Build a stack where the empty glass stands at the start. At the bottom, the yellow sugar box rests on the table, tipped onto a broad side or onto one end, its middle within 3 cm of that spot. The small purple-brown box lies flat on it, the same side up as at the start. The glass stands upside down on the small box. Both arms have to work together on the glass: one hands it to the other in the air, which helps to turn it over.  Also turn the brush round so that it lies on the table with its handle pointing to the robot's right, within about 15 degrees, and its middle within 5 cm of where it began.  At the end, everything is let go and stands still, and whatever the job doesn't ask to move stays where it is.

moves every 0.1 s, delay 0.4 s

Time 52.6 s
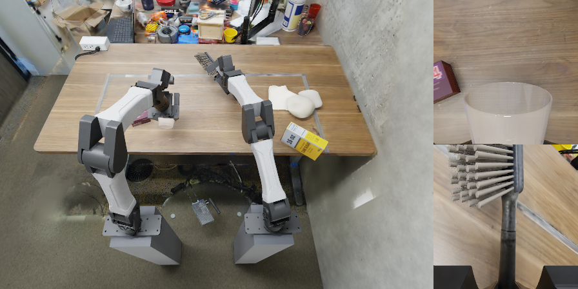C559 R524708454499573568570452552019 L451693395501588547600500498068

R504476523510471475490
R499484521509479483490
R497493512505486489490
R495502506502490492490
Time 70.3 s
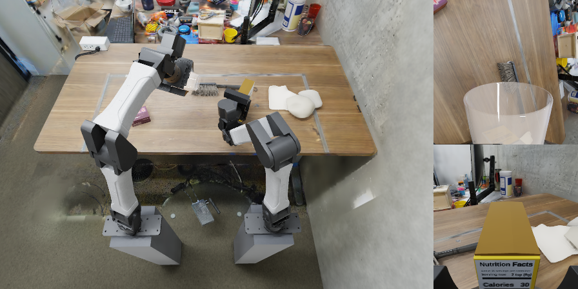C559 R531692416541515590591503458039 L477652407502577564527439574068

R499511499
R499509499
R499508499
R500506499499500499536
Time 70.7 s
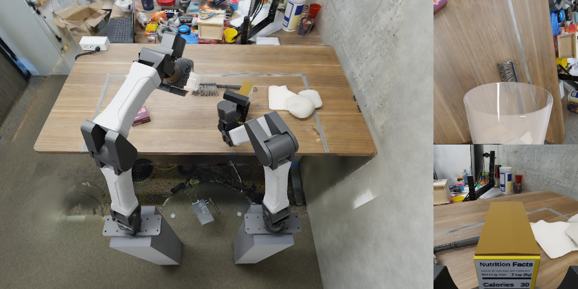C559 R531695416541517590591501458039 L477652407502577564528439574068

R501505498499500499536
R501505498498500499534
R502511495495500498514
R503516493492500496500
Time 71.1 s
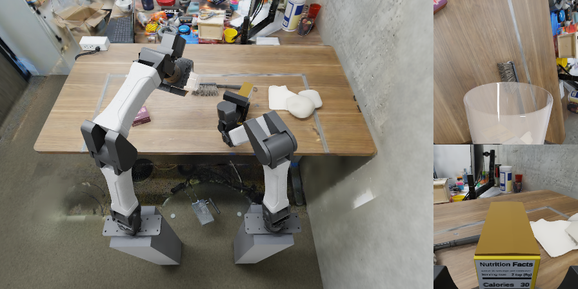C559 R531696416541516590591501458040 L477652407502577564528439574068

R503516493492500496500
R503516493492500496500
R503515494493500497500
R502505494495500498500
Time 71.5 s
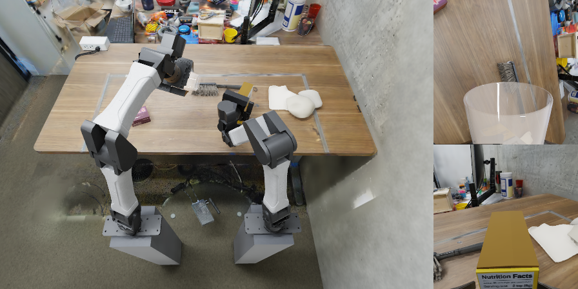C559 R531693417541512591591506458075 L477652407502577564528439574068

R500495493496500499500
R498473491
R496451489
R492432487504500503500
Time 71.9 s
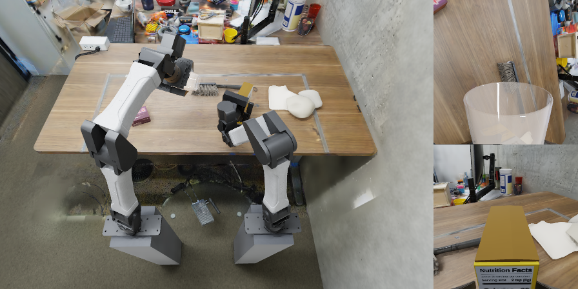C559 R531695416541516590591502458074 L477652407502577564528439574068

R490425487505499505500
R484436477507495515500
R479451468508491524500
R473467460509486531500
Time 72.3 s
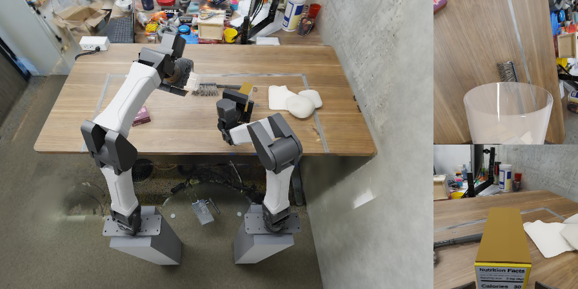C559 R531686413541518589591498459074 L477652407502577564528439574068

R469481458510483536500
R466489458510481538500
R463488460511480540500
R460483465512479542500
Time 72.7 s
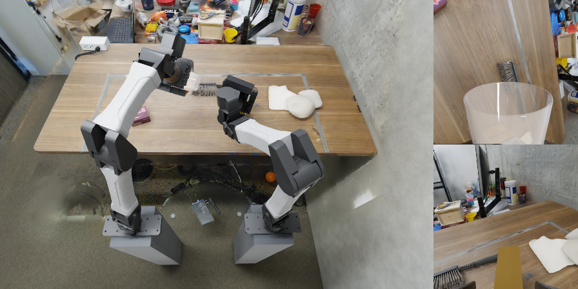C559 R526664404533514593591520465074 L477652407502577564528439574068

R457478469514479544500
R454477480515479545500
R452476487516479545500
R449476498517479546500
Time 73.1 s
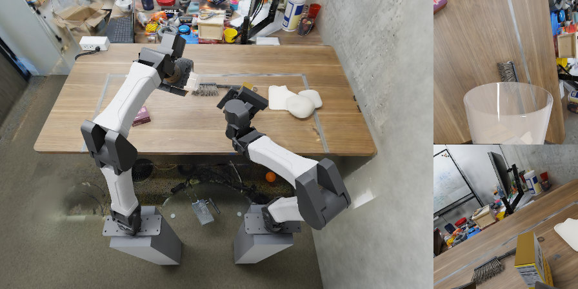C559 R519660391512512599583553484074 L477652407502577564528439574068

R447475505519479547500
R450474507518480544500
R456470505519481542500
R468463500518485536500
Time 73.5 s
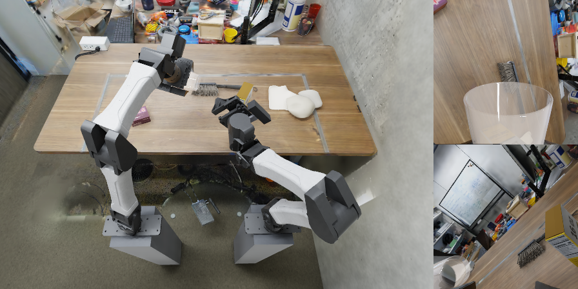C559 R507658386492502600558582503074 L477652407502577564528439574068

R478461497516488530500
R487462494513492522500
R493465494511494516500
R495472495508496511500
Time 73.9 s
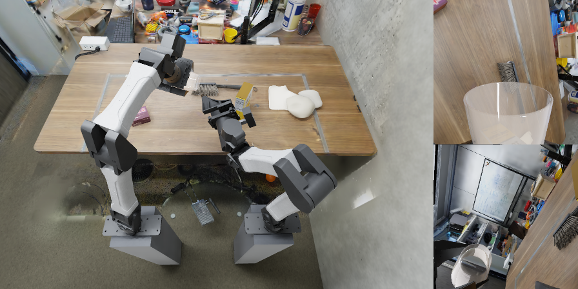C559 R492660391479490597527595516074 L477652407502577564528439574068

R495479497506496508500
R495484497505496506500
R495485497504496506500
R496488498503497505500
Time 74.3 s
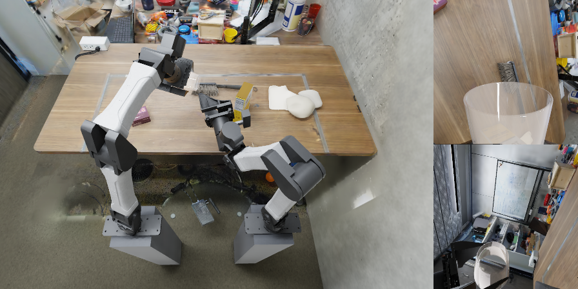C559 R490655390478480595513596523074 L477652407502577564528439574068

R497493499502498503500
R498497499
hold
R500502500
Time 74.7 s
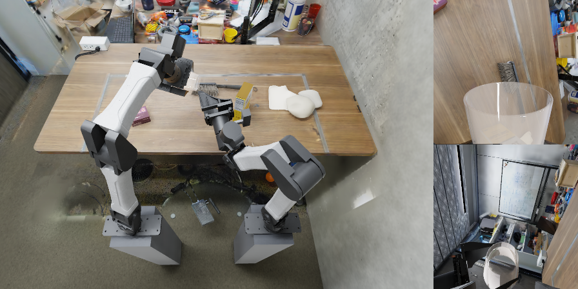C559 R489652390477476594508596527074 L477652407502577564528439574068

R500502500
R501502500
R501502500
R501502500
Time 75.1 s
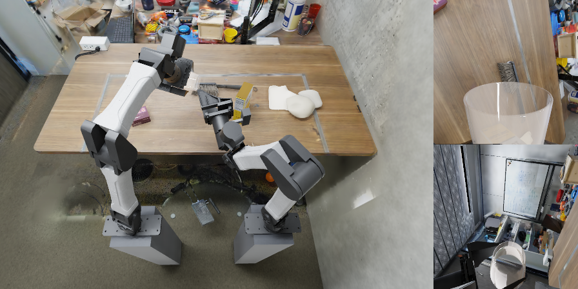C559 R489650389476474594506596528074 L477652407502577564528439574068

R501502500
R501502500
R501502500
R501502500
R499502505
R498501509
R495499517
R491495524
R491494527
R492495528500500501500
R492498525
R492500523
R493500520
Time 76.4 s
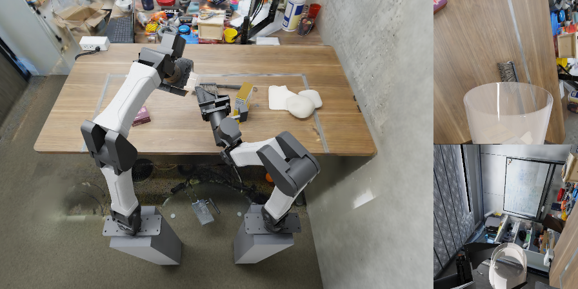C559 R486649395476473593505596529074 L477652407502577564528439574068

R494499518
R496500514
R497501511
R499502508
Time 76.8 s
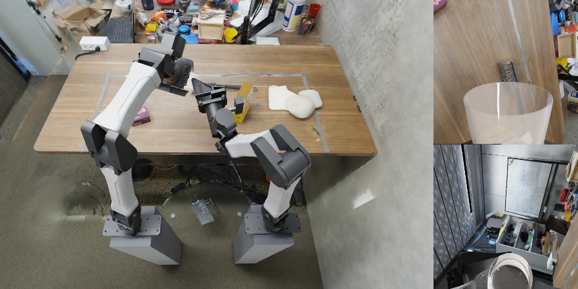C559 R483647401476473593504596529074 L477652407502577564528439574068

R500502506
R501502505
R501502505
R501502505
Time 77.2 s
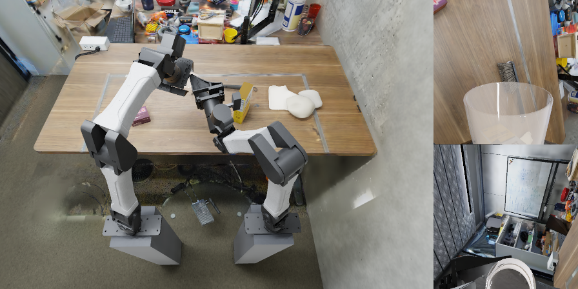C559 R481647404476473593505596529074 L477652407502577564528438574068

R501502505
R501502503499500499460
R500501501499500500460
R500498499500500500460
R500499500500500500460
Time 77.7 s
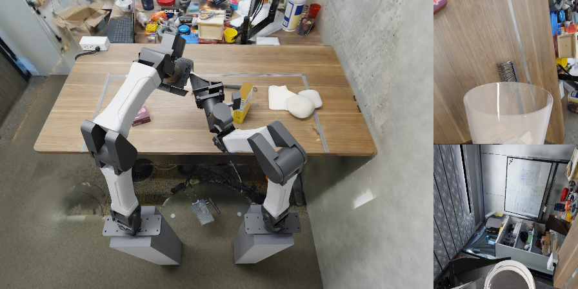C559 R482647405476473593505596528074 L477652407502577564528438574068

R500499500500500500460
R500499500500500500460
hold
hold
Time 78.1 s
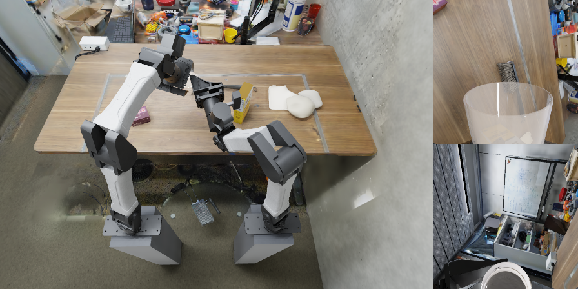C559 R482648405476474593505596528059 L477652407502577564527438574068

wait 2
L500500500500500500514
L500499500500500500507
L499496497500500500507
R501497500 L498492494
R502491498503500502490 L496482487
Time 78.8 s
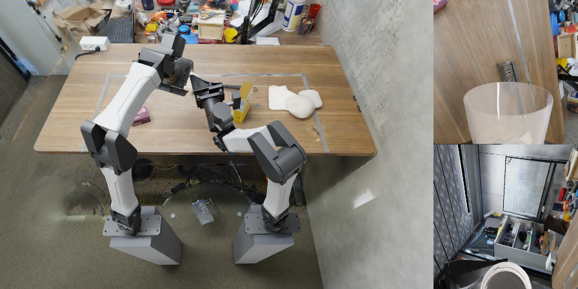C559 R482648405476474593505596528059 L477652407502577564527438574068

R502489498504500502490 L493473480
R501489498504500502490 L491465474
R501489497504500502490 L489463471
R506489498503500500490 L475477474500505504500
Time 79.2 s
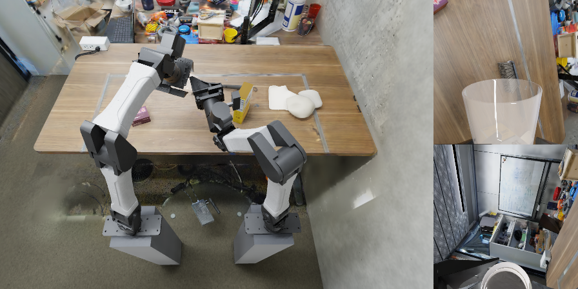C559 R481650406475478594507597524059 L477651405502577563528438574074

R510488499502501499490 L462495480501510509500
R522487500499501494490 L448518491504519515500
R532486500497502489490 L439528506509524517500
R547484500494502482490 L440531516514531518500
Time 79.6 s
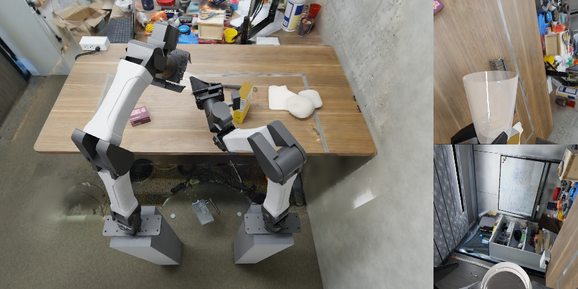C559 R481650406475478594508597524059 L475635399506572570527432568074

R555489501490502476490 L446526521518536518500
R558499502486501471490 L455524522522540519500
R557506504482500468490 L460523521525543519500
R554509503480499467490 L468528520526545520500
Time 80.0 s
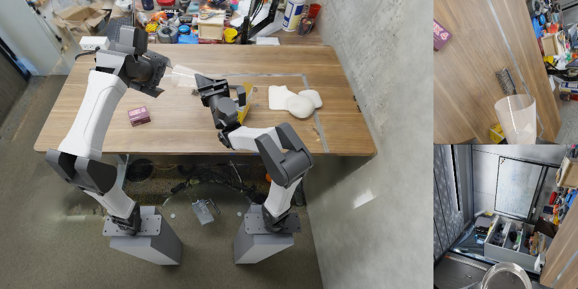C559 R491645408476481595516596523059 L454640395507570571545434560074

R553509501480499467490 L472531519526545520500
R554509498480498467490 L479535519526545520500
R555509497480498467490 L482542520524545520500
R557508496479498467490 L482550520522544520500
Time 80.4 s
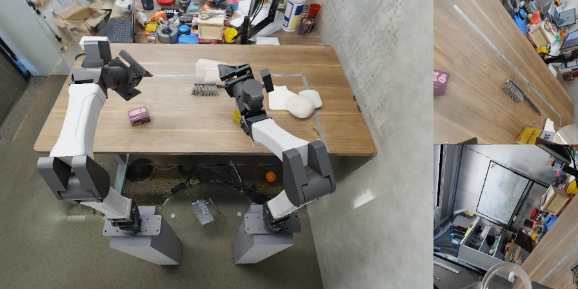C559 R513641412480497598543590512059 L436648400522558578570435528074

R557508497479499467490 L481555518521543519500
R557513498478499468490 L480556515521542518500
R558519498477499468490 L480554514522541518500
R561522497475500468490 L479549513523541518500
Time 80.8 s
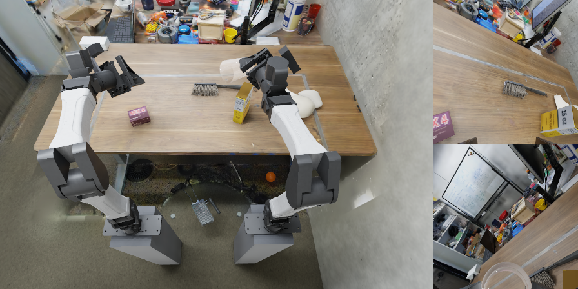C559 R534637415486516598569573498059 L428655405545545578584449481074

R562520497476500468490 L479547511523541517500
R558516495478500469490 L481550507521540516500
R556513494479501471490 L483556503518538514500
R548512493481501475490 L492563496512532510500
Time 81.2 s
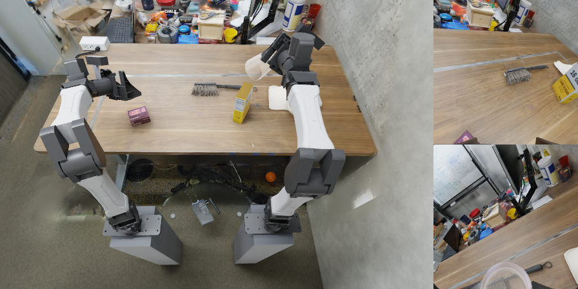C559 R555634419497532595587547487059 L421669410564541565576473441074

R542511493483501478490 L498566493508526507500
R530513491486501484490 L506561489502517503500
R521513491488500488490 L508553493500510500500
R511512492491500492490 L508544496499505499500
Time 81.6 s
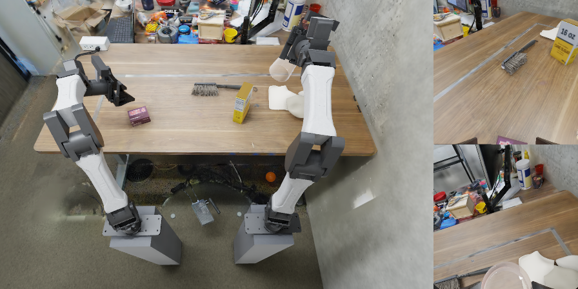C559 R573633421509545589596519481059 L414680417577541549551505414074

R506509494493500495490 L507542498497503498500
R504507495495500497490 L507537500497502498500
R503505497496501498490 L506533500496501498500
R503505497497501498490 L504530498495501497500
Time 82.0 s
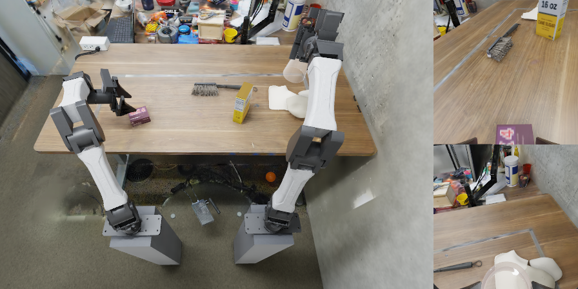C559 R580634420515550585598505479059 L414693415581542540540511409074

R503505498497501498490 L502527497495500497500
R502505498497500498490 L502525496494500497500
R501504498 L502524496494500497500
R500503499 L502524494493500497500
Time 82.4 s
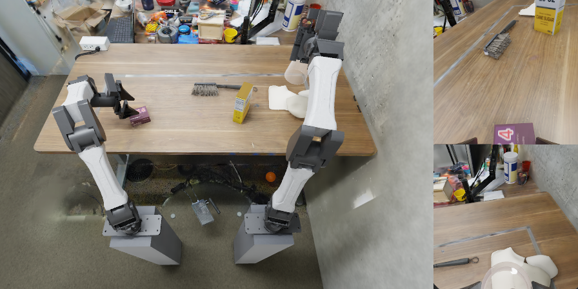C559 R580635420516551584598503479059 L416696416581542540538513408074

L502524494493500497500
L502522494494500497500
L502515495495500497500
L501505497
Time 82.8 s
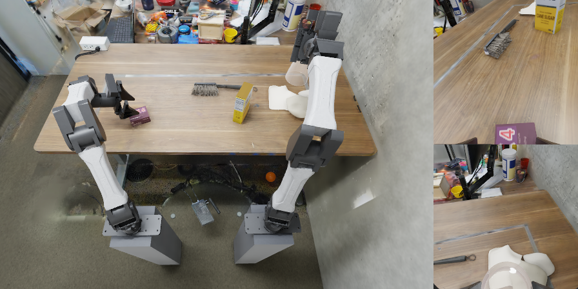C559 R581636419517554583598501479059 L416697417581542540538514408074

hold
L500495500
L500496501
L499496501
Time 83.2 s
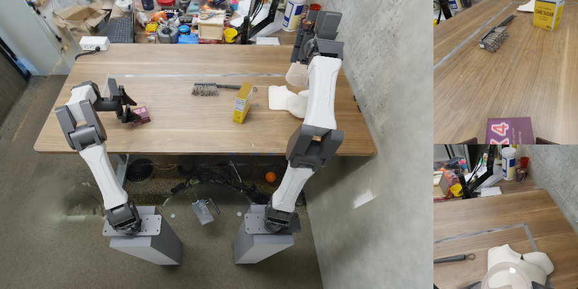C559 R581636419517554583598501479059 L416704415583542537538507408074

L499497501
L499497502
L499497502
L499497502
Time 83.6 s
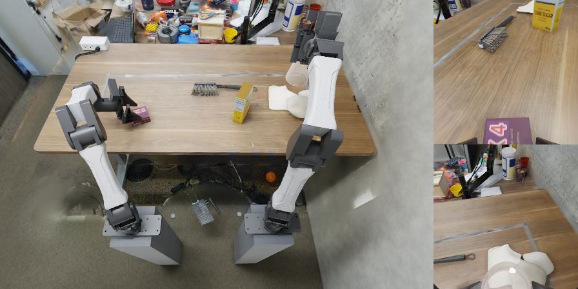C559 R581636419517554583598501479059 L417704415583542537538506408074

L499498501
hold
hold
hold
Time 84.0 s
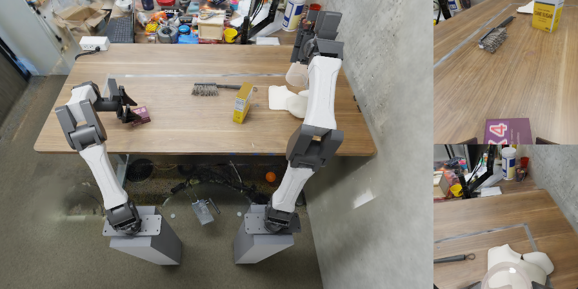C559 R581636419517554583598501479059 L417703415583542537538507408074

L500501500
L500502500
L501508499499500499500
L500514499497500499500
L500520499496500498500
L501527499495500498500
L501529498494500498500
L501527499494500498500
L500522500496500499500
L499516500
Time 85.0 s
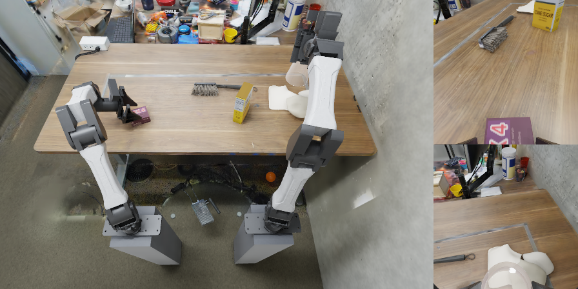C559 R581636419517554583598501479059 L417706415583541536538505408074

L499511500
L499508500
L500508500
L500508500
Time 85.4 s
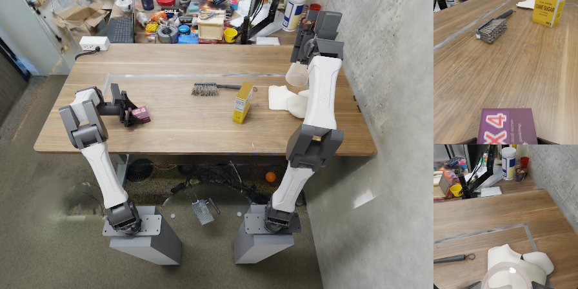C559 R581636419517554583598501479059 L417712415584541534538500407074

L500508500499500500460
L499508500499500500460
L499507500499500500460
L500507499499500500460
L500507499499500500460
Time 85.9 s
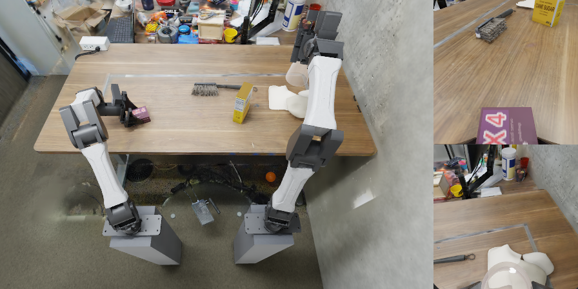C559 R581636419517553583598501479059 L417712415584541534538500407062

L500507499499500500460
L500499499
L499492499
L503473499499499501490
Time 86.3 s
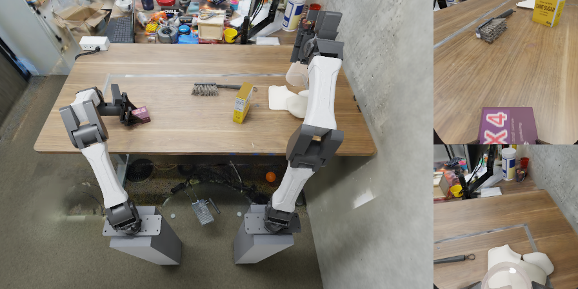C559 R581636419517553583598501479059 L417712415584541535538500407057

L507454499499498501490
L527440499499493501490
L546426501501488501490
L564418504504484501490
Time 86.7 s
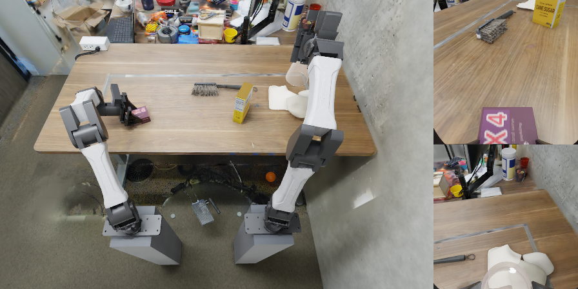C559 R581636419517553583598501479059 L417712415585541535538499408057

L569417515508481501490
L565423522509477500490
L560429523508474499490
L558432521506472498490
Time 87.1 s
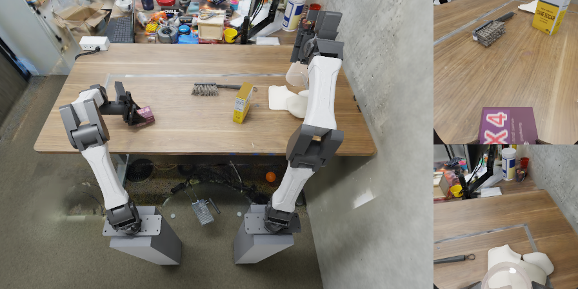C559 R581636419517553583598501479059 L429703410582544536544492411057

L558430518506471497490
L559428515507471497490
L558427511507470496490
L556427510506470496490
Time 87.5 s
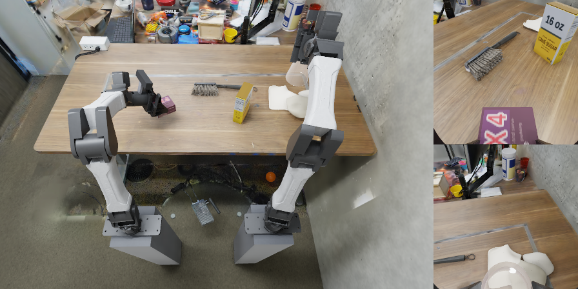C559 R581636419517553583598501479059 L453689414574546549557495418057

L554423512507470495490
L552423512507471495490
L550435510505473495490
L547459507501477497490
